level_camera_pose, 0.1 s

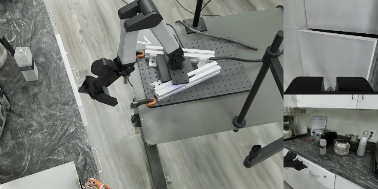R -256 1229 817, -74 62 -27, -58 -78 -21, 0. Camera 1334, 0 84 54, 100 0 0
R436807454426562473442422479000

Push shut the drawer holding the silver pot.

R431807453424560473444420479000
